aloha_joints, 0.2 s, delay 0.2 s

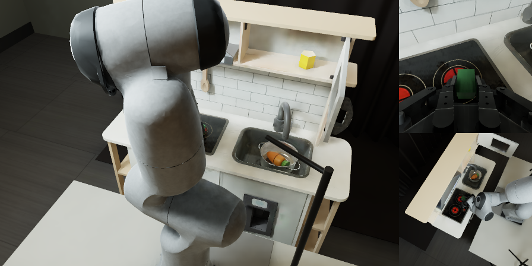R joints -9 -10 34 -158 -98 152 93, 423 131 96, 68 -28 -68, -37 -93 0, 25. Camera -378 -174 822, 71 26 -66, 35 -94 0
[-0.159, -0.175, 0.601, -2.758, -1.704, 2.655, 1.632, 0.29]

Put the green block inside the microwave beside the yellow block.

[-0.161, -0.195, 0.596, -2.763, -1.654, 2.680, 1.578, 0.00]
